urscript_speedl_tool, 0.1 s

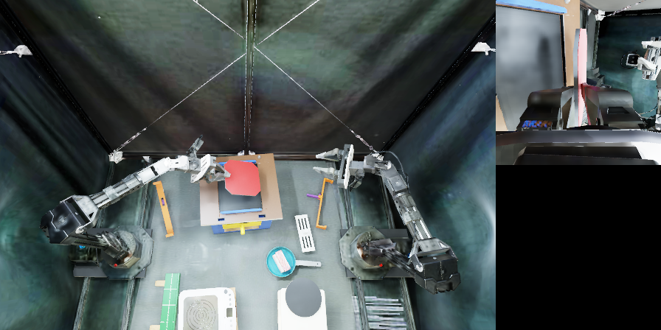R 261 931 474, -86 42 28, 31 1 95, 40. L -54 976 441, 86 50 8, 50 -87 4, 5. Camera 1238, 2 90 45, 100 -2 0

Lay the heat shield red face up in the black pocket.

speedl(in_tool([0.000, 0.000, 0.000, 0.00, 0.00, 0.00]), a=5) # right
rq_move(87) # right
speedl(in_tool([0.000, -0.029, 0.018, 0.00, 0.00, 0.00]), a=5) # left
rq_move(255) # left
